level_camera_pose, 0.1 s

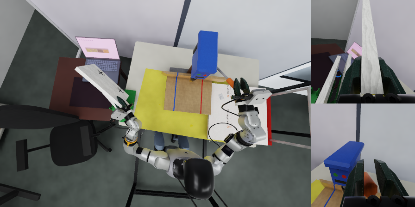R 350 430 155, -8 5 100, 99 -8 9, 17. L -205 554 97, -60 2 80, 74 -36 57, 18. Camera 884, 0 99 13, 100 0 0
R588608289492505600599492509017 L449639274440502580574464557018

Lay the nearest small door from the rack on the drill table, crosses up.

R588608289492505600599492509016 L455636280443497582574455550000
